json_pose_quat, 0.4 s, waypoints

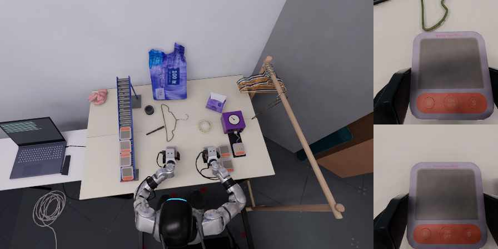R 383 -160 33, 74 13 -66, 17 -99 0, 70. L 367 79 51, 80 6 -60, 7 -100 -1, 70. Camera 57 -45 1145, 42 3 -91, 4 -100 -2
{"right": {"position": [0.383, -0.160, 0.033], "rotation": [0.035, -0.908, -0.078, -0.411], "gripper": 0.070}, "left": {"position": [0.367, 0.079, 0.051], "rotation": [0.017, -0.895, -0.028, -0.446], "gripper": 0.070}}

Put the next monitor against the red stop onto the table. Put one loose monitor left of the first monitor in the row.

{"right": {"position": [0.387, -0.166, 0.025], "rotation": [0.033, -0.904, -0.072, -0.420], "gripper": 0.057}, "left": {"position": [0.378, 0.075, 0.027], "rotation": [0.025, -0.890, -0.029, -0.455], "gripper": 0.057}}
